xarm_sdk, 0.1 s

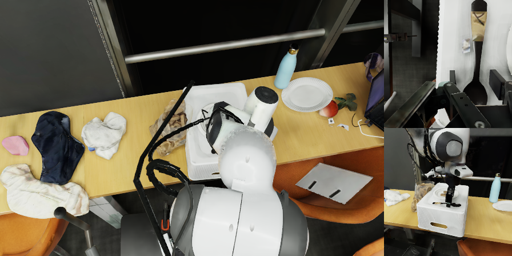R 520 -138 177, -2 11 -99, 99 15 0, 48. Camera 82 55 1188, 46 -2 -89, -5 -100 0
arm.set_servo_cartesian([520.1, -138.3, 177.4, 179.9, -6.2, 98.6])
arm.set_gripper_position(458)

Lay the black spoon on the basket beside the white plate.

arm.set_servo_cartesian([518.6, -138.5, 220.7, 180.1, -6.2, 98.6])
